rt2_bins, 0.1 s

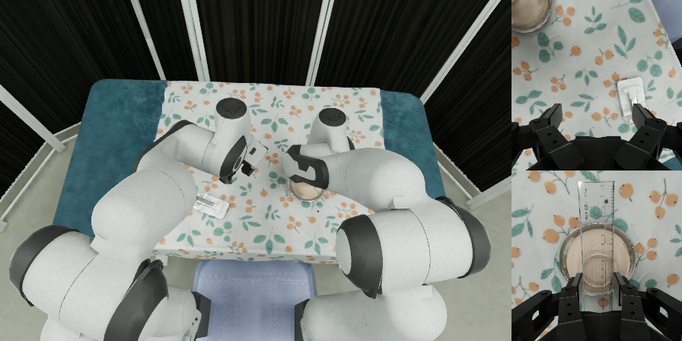R 470 -180 117, -1 0 -100, -53 85 0, 35. L 418 67 206, 0 0 -100, -86 52 0, 82. Camera -21 -13 1144, 43 2 -90, 6 -100 0

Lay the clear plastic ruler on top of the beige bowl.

0 128 128 123 128 128 128 194 128 128 128 128 128 128 9
